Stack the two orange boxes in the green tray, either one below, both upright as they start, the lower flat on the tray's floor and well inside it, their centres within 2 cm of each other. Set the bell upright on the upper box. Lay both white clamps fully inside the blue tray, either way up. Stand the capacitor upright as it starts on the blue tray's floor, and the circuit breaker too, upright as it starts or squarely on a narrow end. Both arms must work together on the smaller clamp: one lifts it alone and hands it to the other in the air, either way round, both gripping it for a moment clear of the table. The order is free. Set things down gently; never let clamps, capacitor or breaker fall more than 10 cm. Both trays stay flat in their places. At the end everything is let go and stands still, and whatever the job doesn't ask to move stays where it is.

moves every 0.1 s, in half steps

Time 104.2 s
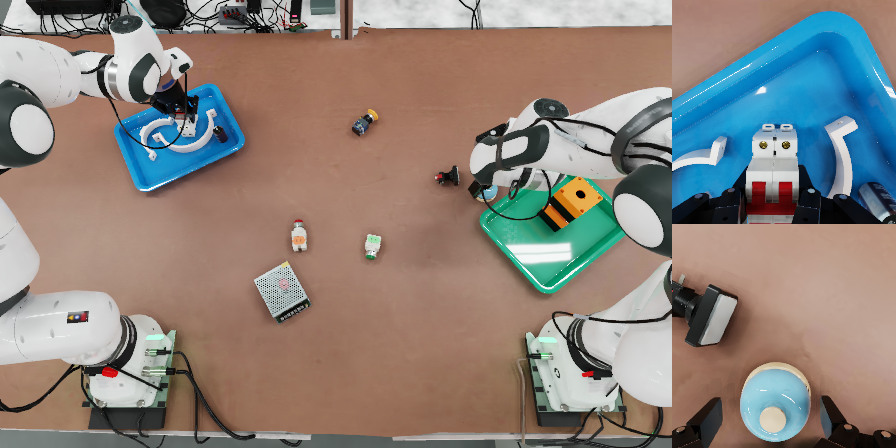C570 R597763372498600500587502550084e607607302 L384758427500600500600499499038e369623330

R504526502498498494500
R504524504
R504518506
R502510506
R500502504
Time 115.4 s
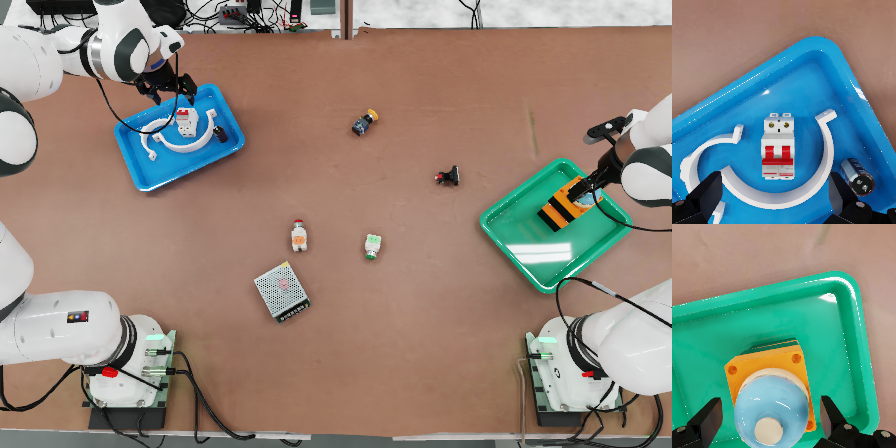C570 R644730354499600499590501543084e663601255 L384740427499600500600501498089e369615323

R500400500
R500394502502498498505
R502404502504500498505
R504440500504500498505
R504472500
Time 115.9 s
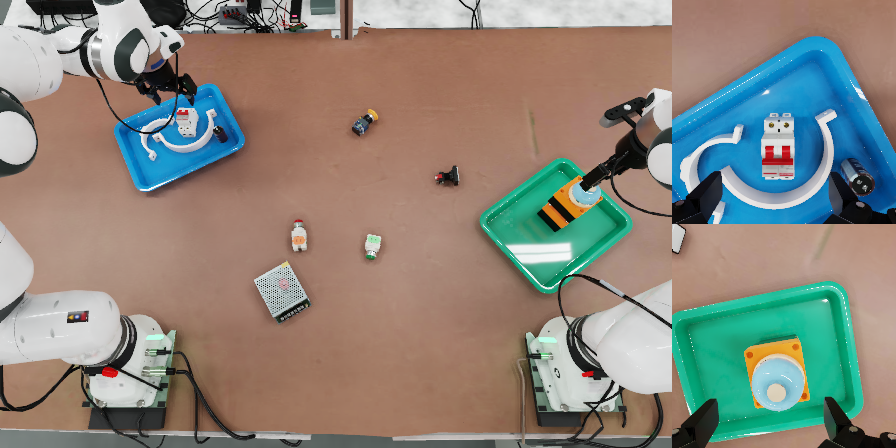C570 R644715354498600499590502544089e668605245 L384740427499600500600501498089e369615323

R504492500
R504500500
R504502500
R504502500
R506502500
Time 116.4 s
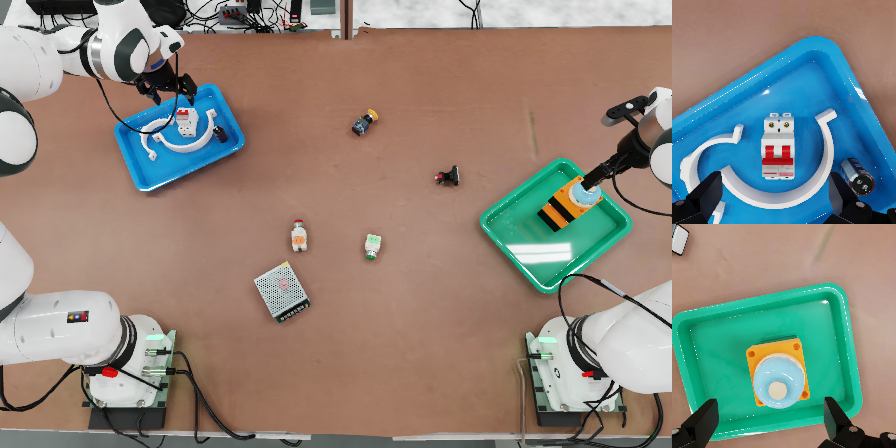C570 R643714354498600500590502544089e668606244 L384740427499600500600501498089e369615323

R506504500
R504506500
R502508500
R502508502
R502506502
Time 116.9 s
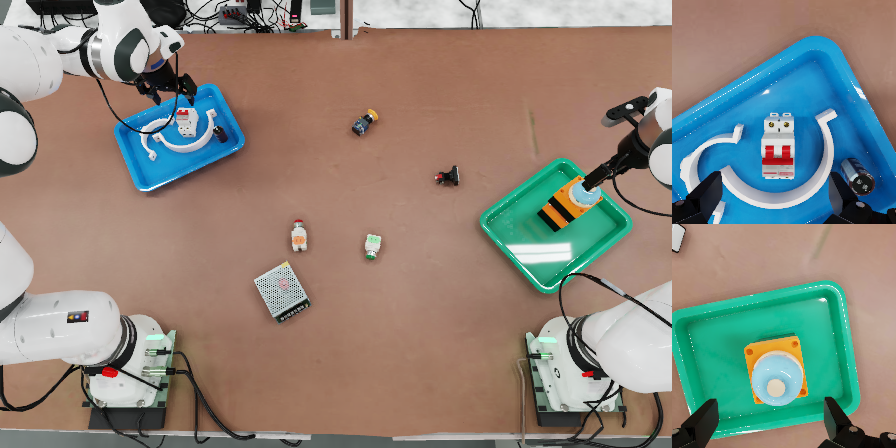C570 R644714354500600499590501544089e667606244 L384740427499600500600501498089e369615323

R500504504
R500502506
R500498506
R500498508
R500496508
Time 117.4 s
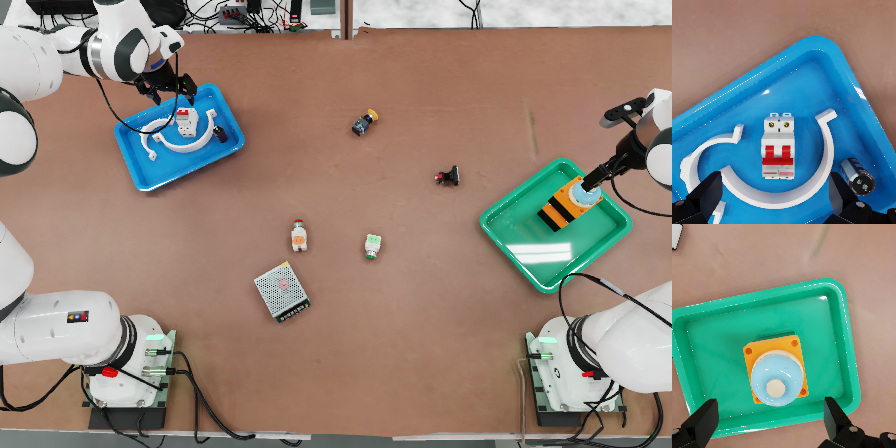C570 R644715354500600499590500544089e667605245 L384740427499600500600501498089e369615323

R500498506
R500498504
hold
hold
hold
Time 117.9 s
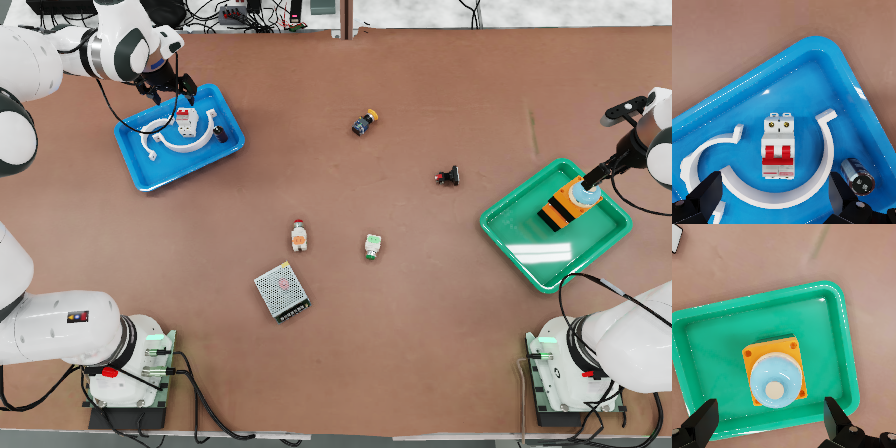C570 R644714354500600499590500543089e667605245 L384740427499600500600501498089e369615323

hold
hold
hold
hold
hold
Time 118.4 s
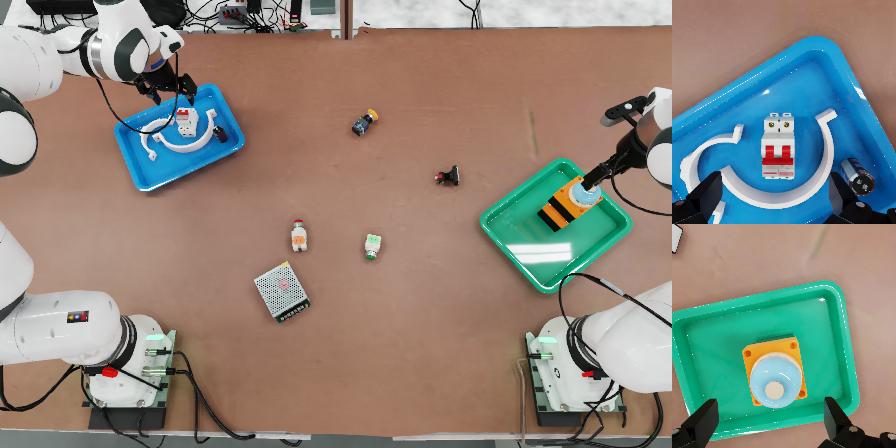C570 R644714354500600499590500543089e666605245 L384740427499600500600501498089e369615323

hold
hold
hold
hold
hold
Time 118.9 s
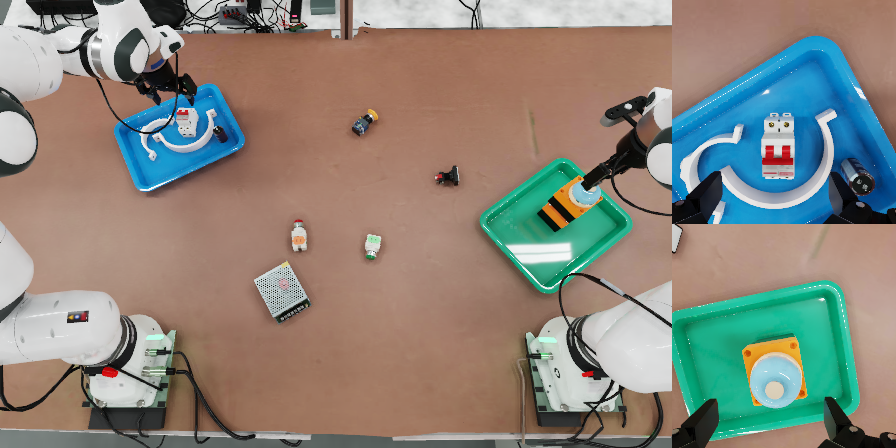C570 R644714354500600499590500543089e666605245 L384740427499600500600501498089e369615323

done
